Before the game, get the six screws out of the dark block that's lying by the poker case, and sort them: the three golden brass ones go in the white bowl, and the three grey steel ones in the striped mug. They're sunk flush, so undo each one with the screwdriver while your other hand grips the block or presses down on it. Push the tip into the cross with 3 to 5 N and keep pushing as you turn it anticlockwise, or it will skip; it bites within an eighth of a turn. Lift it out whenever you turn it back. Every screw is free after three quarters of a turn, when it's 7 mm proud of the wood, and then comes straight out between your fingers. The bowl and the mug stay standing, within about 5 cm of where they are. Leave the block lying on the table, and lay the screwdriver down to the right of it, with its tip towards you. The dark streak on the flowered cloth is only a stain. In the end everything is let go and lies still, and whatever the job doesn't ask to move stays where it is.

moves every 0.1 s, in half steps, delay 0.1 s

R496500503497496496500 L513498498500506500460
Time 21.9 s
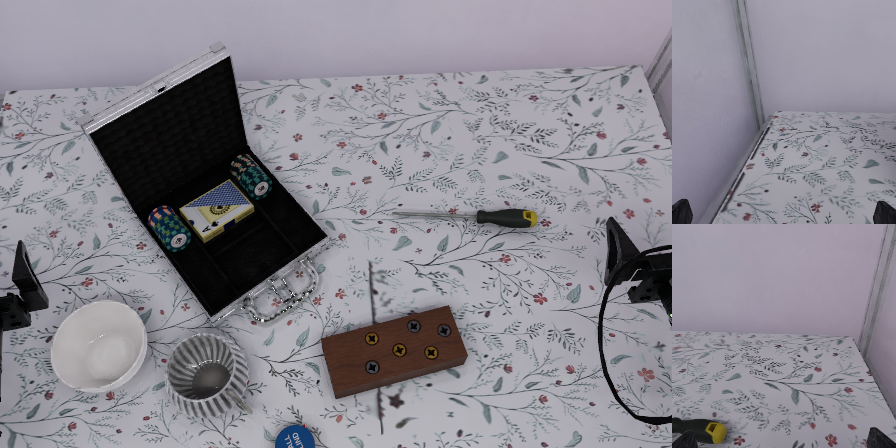C560 R592668351485509598599499515095 L385665342476506597597510523095

R493502505496492495500 L525496495498510499460
R485502512489482487500 L560492489497526496465
R478496520485472481500 L593482483496540495489
R470488532483462473500 L627474479497554494494
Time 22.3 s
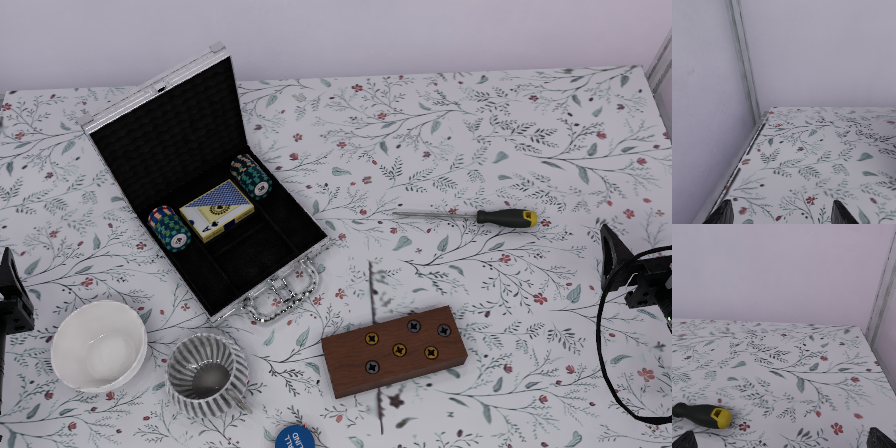C560 R590671351481516597598499519095 L389665341481508598598511518049

R462488534480454469500 L644478476493562492500
R455502530473448465500 L652490474488566489500
R454512523469446464500 L653498472484568492500
R454516519468446463500 L653496472484568492500
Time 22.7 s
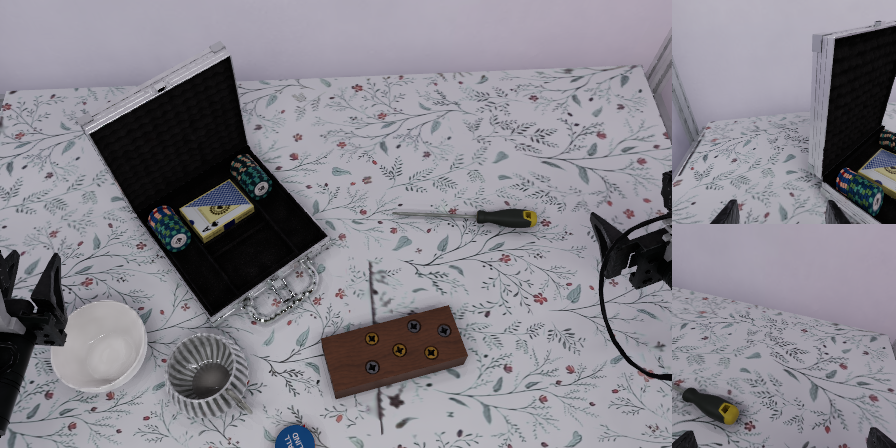C560 R586669357466528590592489538095 L410660338510509599599508489046

R455520517465444463500 L654484475487568491500
R456528515462444464500 L655474471490568488500
R454536510460444465500 L656470465494566490500
R455536504460444465500 L656474453496566491500
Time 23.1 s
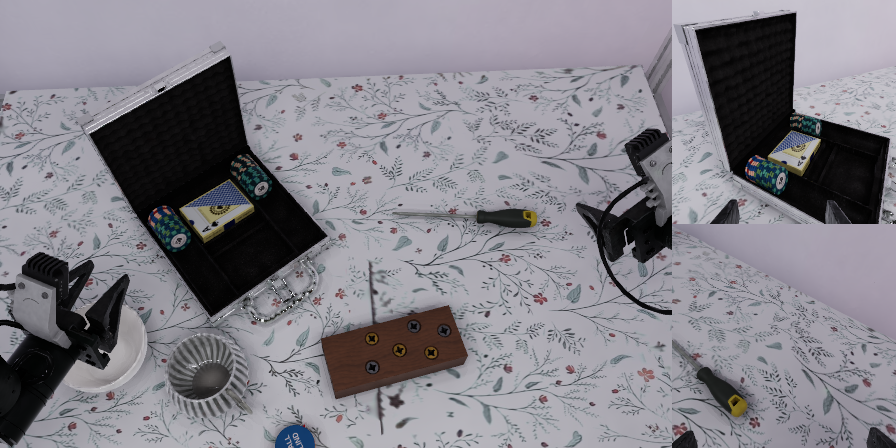C560 R581669363453546576578481560095 L433662333541516590591504458046

R453532500460444465500 L654480448497564494500
R449528498461442466500 L651486446496562495500
R449526494461442466500 L649486445497560496500
R453526491460442468500 L641480447498556495500
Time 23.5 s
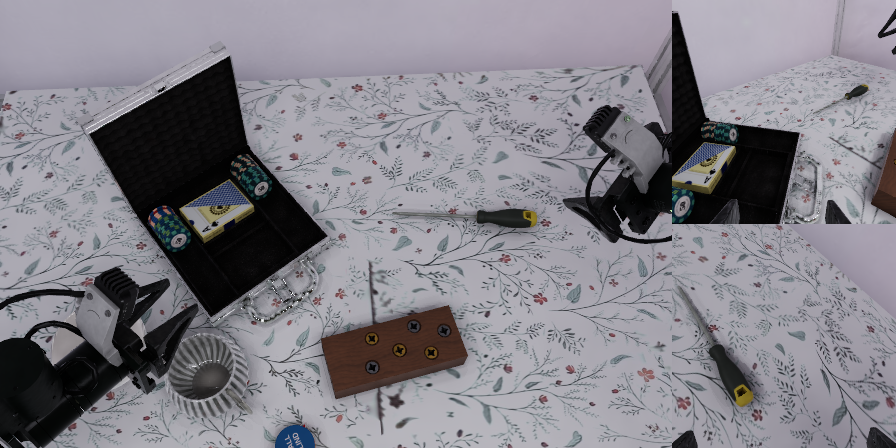C560 R576672369448565555558480579095 L456662325567519572573501432046

R456526488459444467500 L632478452500552496500
R461524488460444465500 L601474463501542494500
R464524483458446464500 L576474472503532495500
R469522477460448465500 L545476483503520495500
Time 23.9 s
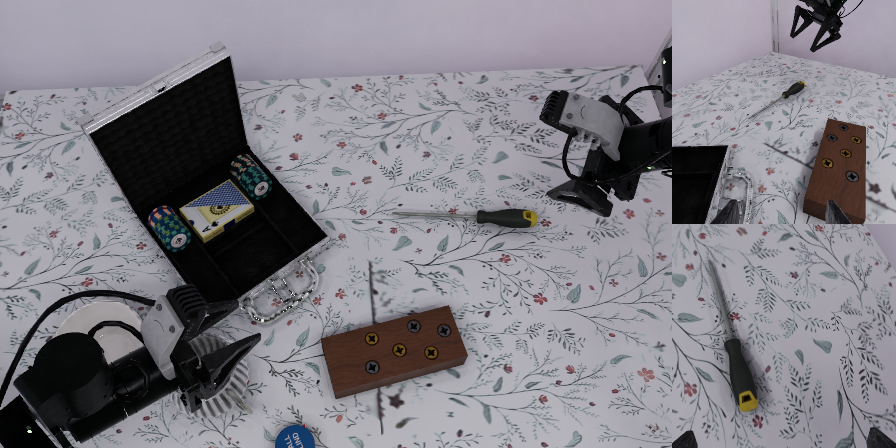C560 R569674374448579531534486593095 L474663318582521554555499417046

R475522471459452467500 L530478491505514496500
R484518462463462471500 L521478495505510496500
R494514456469470477500 L517478498505508496500
R500508448474480484500 L516476499505506496500
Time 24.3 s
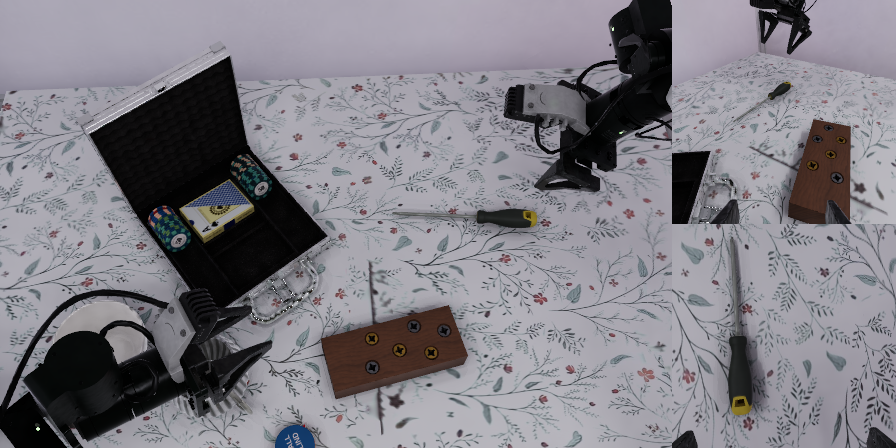C560 R564676378455589512513494599095 L477663316584521550551498414046

R504502454481488490500 L516476499505506496500
R503498465487492495500 L515476501505506496500
R500498475491494495500 L516476499505506494500
R498496483495494497500 L516474499505506494500
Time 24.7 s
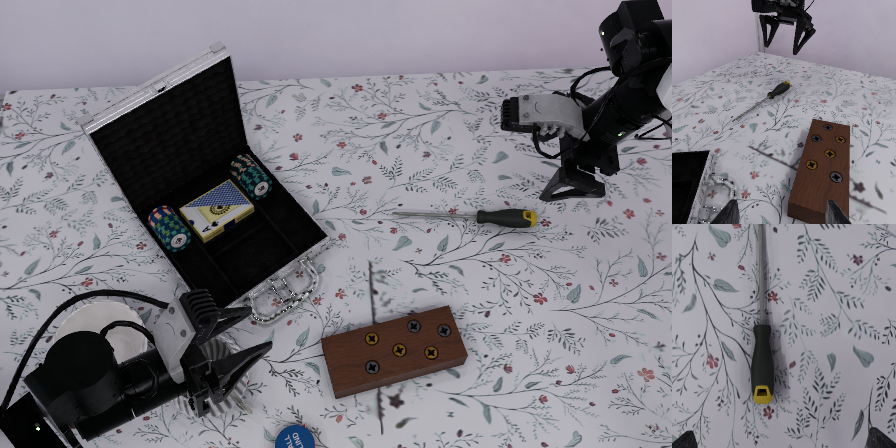C560 R565677374459591503508501600095 L477663316584521549551498414046

R497496485495494497500 L515474501505506494500
R496496486496494498500 L515474501505506494500
R496496486496494498500 L515474501505506494500
R496498486496496498500 L515474501505504494500
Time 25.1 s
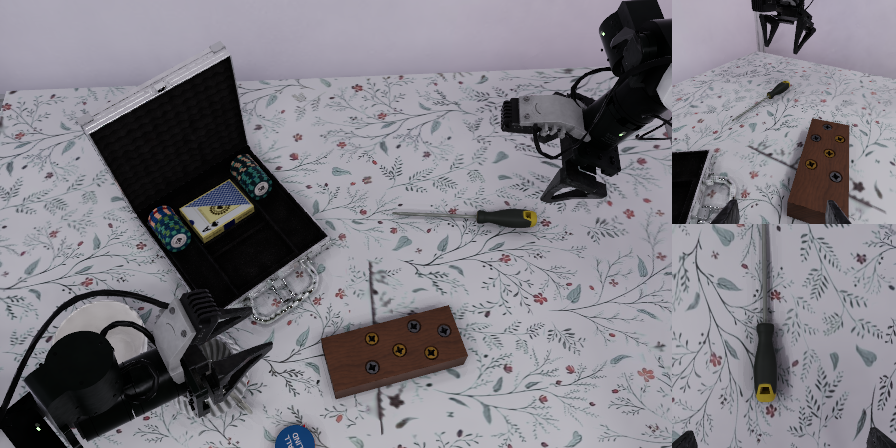C560 R565677373459591502508501600095 L477663316584522549551498414046

R496498486496496498500 L515474501505504494500
R496498486496496498500 L513474500505504494500
R496498486496496498500 L513478500505504496500
R496498486496496498500 L512478499505504496500
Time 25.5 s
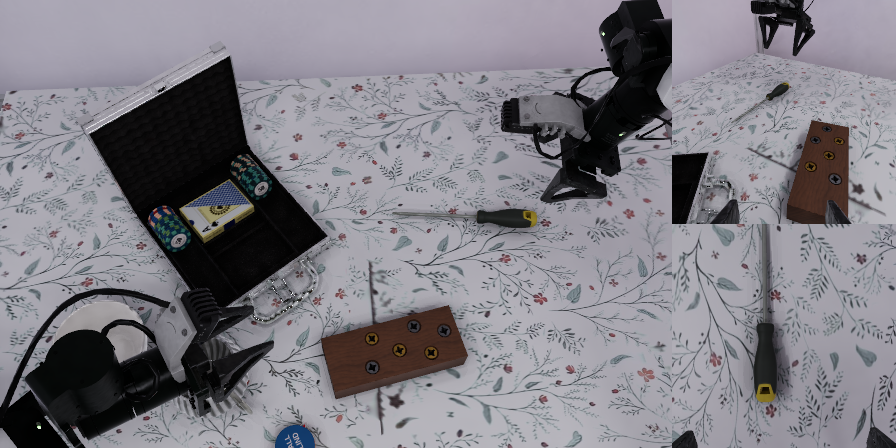C560 R565677373459591502508501600095 L477663316585521549550498414046

R496498486496496498500 L512478499505504496500
R497498489496496500500 L512480499505504496500
R498498490 L512480499505504496500
R500498496 L512480499505504496500
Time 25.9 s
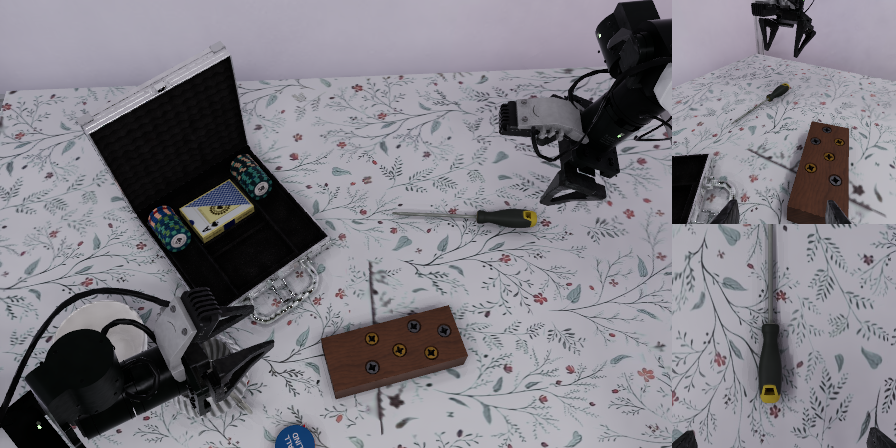C560 R564678372460592500506502600095 L477662316585521549550498414046

L512480499505504496500
R501496503 L512480499505504496500
R501496503 L510482498505504496500
R500496504 L507490499
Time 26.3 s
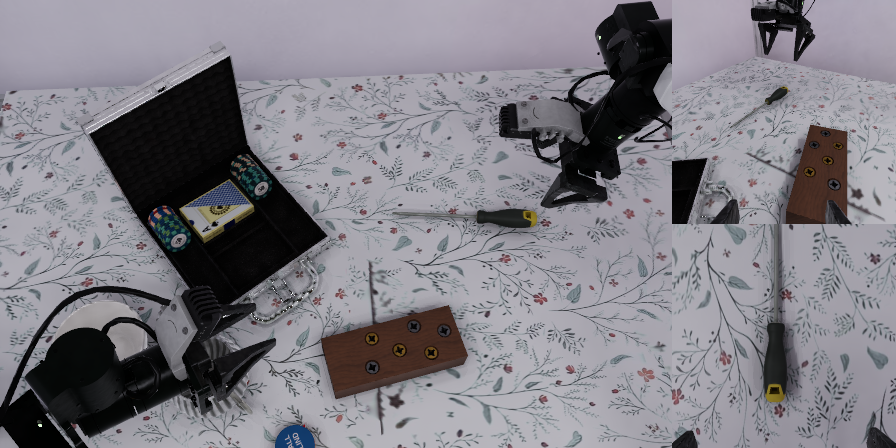C560 R564678371460592499506503600095 L478661316585520548550499413046

R500496504 L503494499
R500496504 L502496501
R500496504 L500492500
R500496504 L502492501
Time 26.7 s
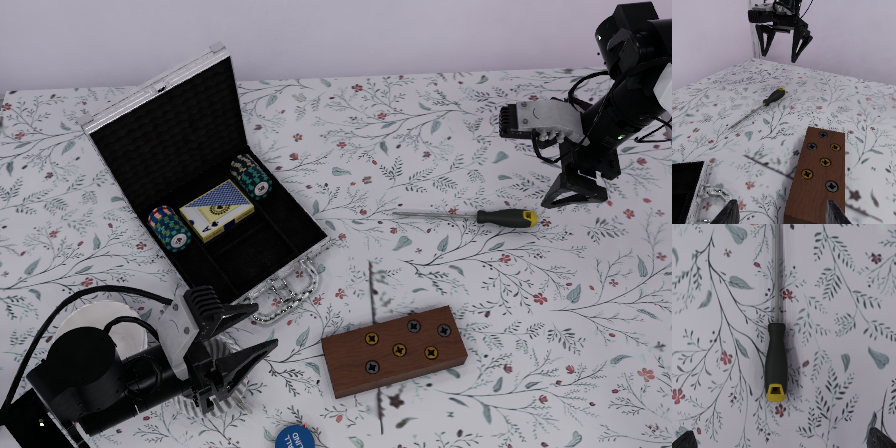C560 R564678371460592499506504600095 L479661316586519548549499413046

R500496504 L500492500
R500496504 L500492500
R500496504 L500492500
R500496504 L502492501
R500496504 L502492501
R500498504 L500492500
L499494502
L499494502
L499494502
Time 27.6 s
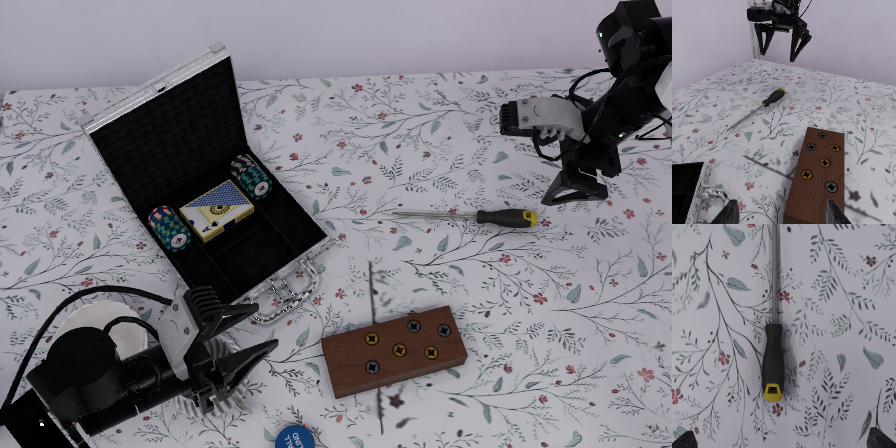C560 R564677372460592500506502600095 L479661316586519548549499413046

L499494502
L499494502
L499496502
L499496502
L499496502
hold
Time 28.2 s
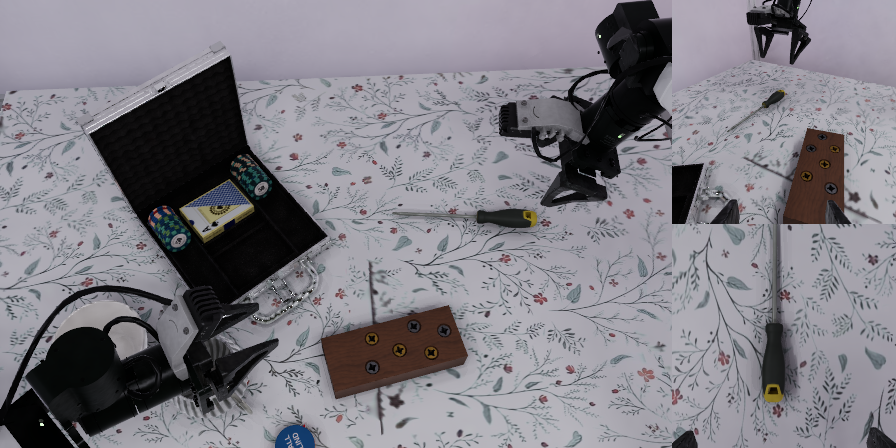C560 R564677372460592500506503600095 L479660316586519547549499413046

hold
R496506500500500500460
R494514499501500503460
R488538496502502505475
R481560492500504509500
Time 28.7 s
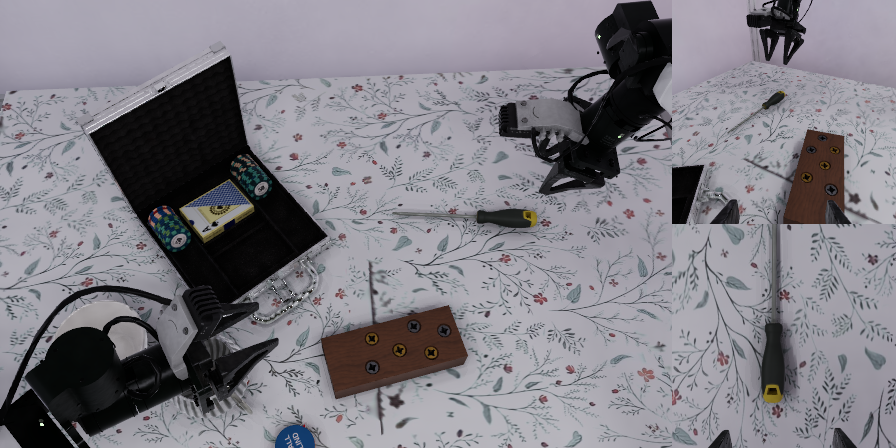C560 R564679372460592499506504600056 L479660316586518548548499413046

R471566494506504514500
R464550508516506517500
R460536515522506518500
R462528521523506517500
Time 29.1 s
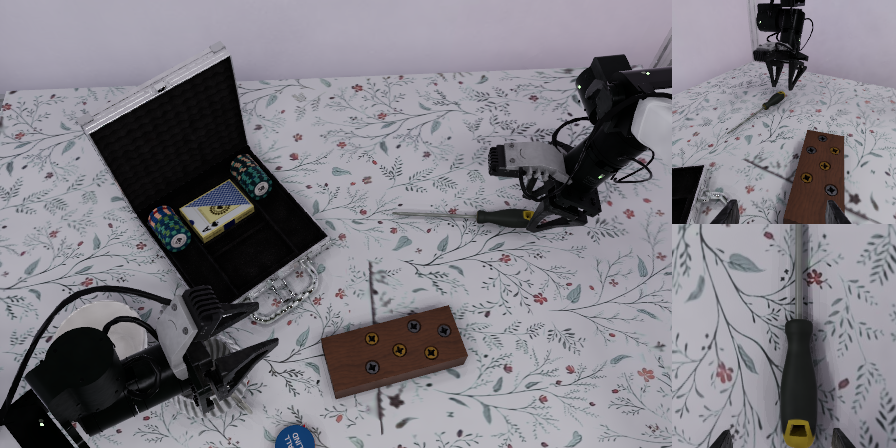C560 R563697367457590492506512599056 L479660316586518548548499413046

R467518523520506513500
R474510523517506511500
R480500521516504508500
R485502512511504506500
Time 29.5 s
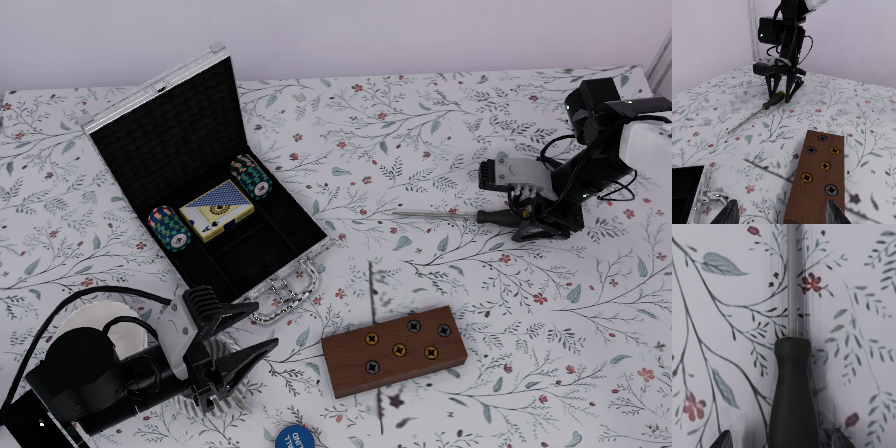C560 R560704368453588497507506600056 L479660316586518548548499413046

R488502505506504505500
R490502502504504505500
R490502497
R494502495
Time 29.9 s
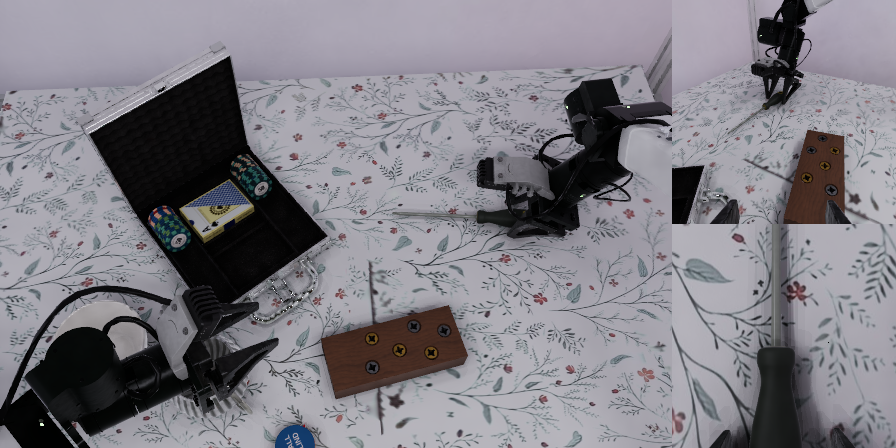C560 R559705370451587501507502600056 L479660316586518548548499413046

R496502491
R497500489
R497500489498504499460
R497500489498504499460
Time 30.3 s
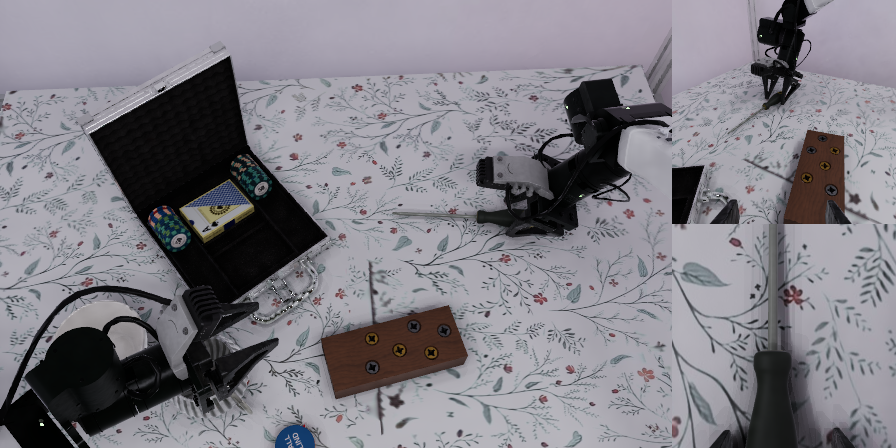C560 R559705371450587502507502600048 L479660316586518548548499413046

R498502490496504498460
R498502490497504496475
R498500490497504496475
R498500490497504496475
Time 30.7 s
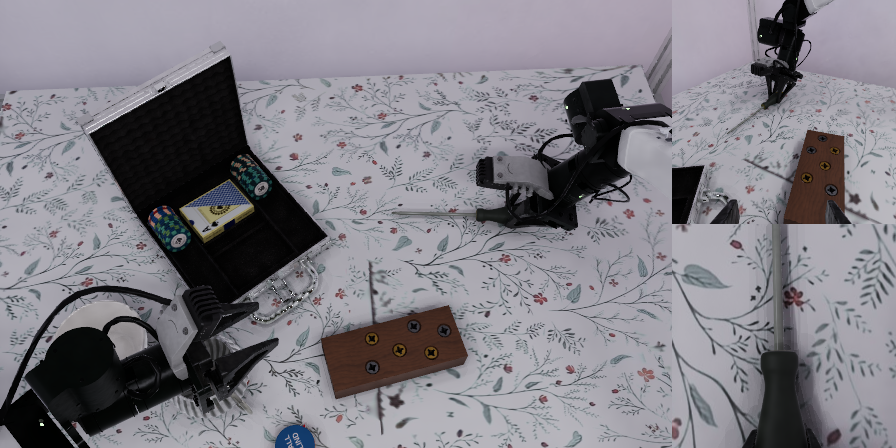C560 R558705371450586502507502600026 L479660316586518548548499413046

R498500490
R498500490
R498500490
R498502490
R500500491
R500502491
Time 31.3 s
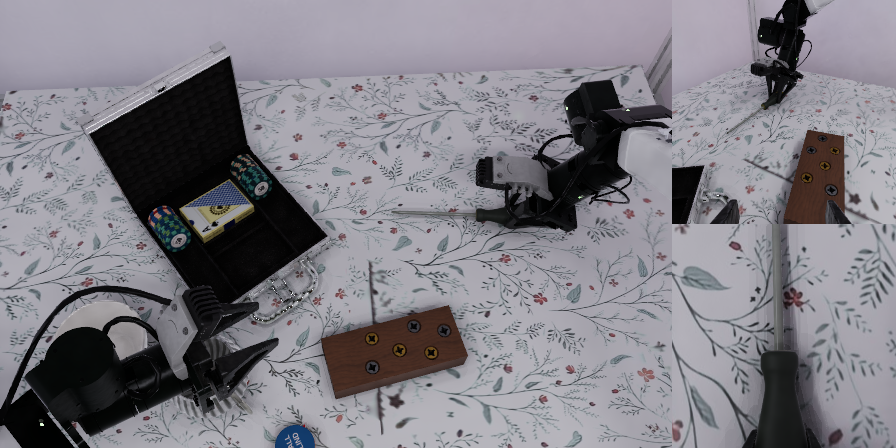C560 R558705370450586502508502600026 L479660316586518548548499413046

R501502494
R501500494
R501500494
R501502494
R501502494
R503500495
R503500495
R503500495
R503502495
R502486492 L507502499
R504472488 L513504498
R502432483 L530508495500502500500
R502394479 L544510494
R496358473496510503490 L557512494502502501500
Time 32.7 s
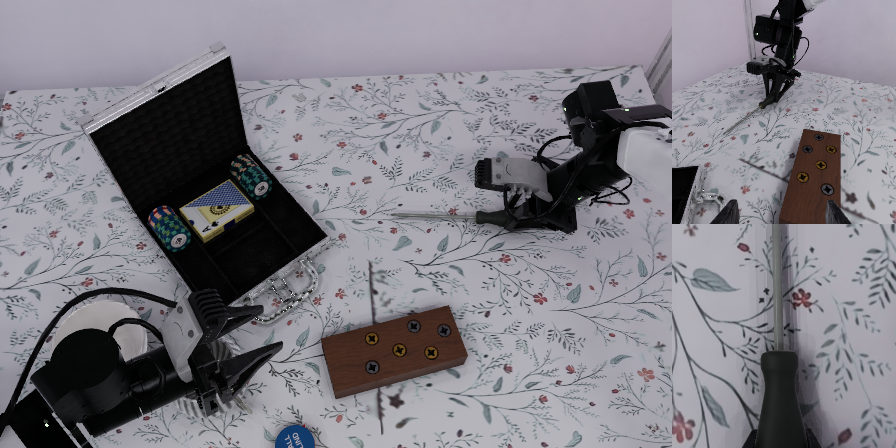C560 R558703368451587500508505600026 L481661315587519546547499411046

R489334474494520508490 L562510494503500499500
R478338468484538514490 L564510498504500497500
R467354455470552518490 L564510498
R458380442456564524490 L564510500504498497500
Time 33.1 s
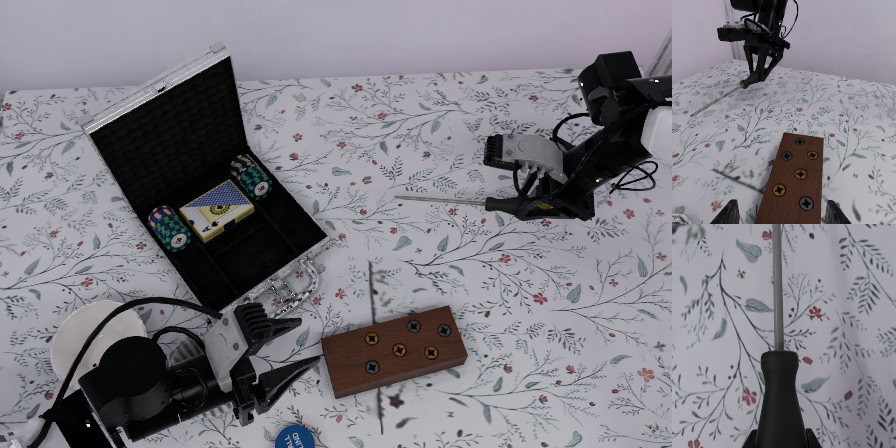C560 R558685363451587500519511598026 L492664312589520541542500409046

R452394436447570528490 L564508498505498498500
R450406433442574528490 L564508498
R452412427438576528490 L564510498504498497500
R454416428433576528490 L565514496504498497500
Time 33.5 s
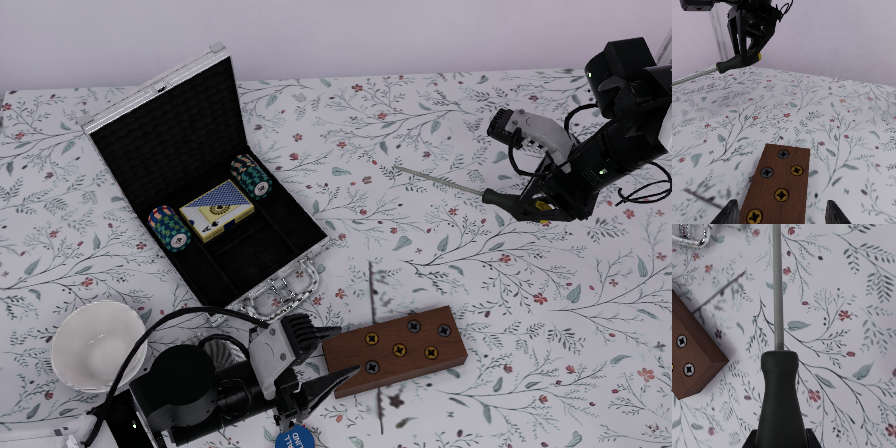C560 R553673354445583497546534582026 L503666310590519539540501408046

R454416428431574527490 L564514498504500497500
R458420430430574526490 L565514496
R459424428426572524490 L565514496504500500500
R459428427424570521490 L561512496
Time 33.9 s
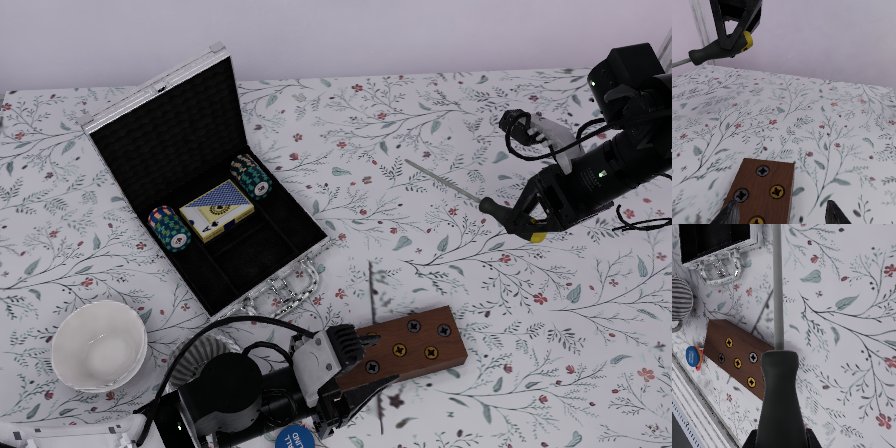C560 R548665343437578492567559546026 L514669308591518537537502407046

R460430429422568520490 L555514495504498500500
R462438430420566519490 L539514498
R467442430419564516490 L527516501
R467444433418562513490 L514512503
